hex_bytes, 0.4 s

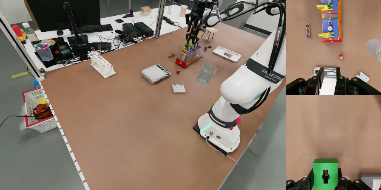R 518 632 1261, -1 100 -1, 68 0 -73, 45. L 352 361 921, 0 100 1, 69 1 -73, 28. Camera 672, 6 75 66, 100 -8 0

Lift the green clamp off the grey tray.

8057F68B4800800800F00800800800800800800AFE
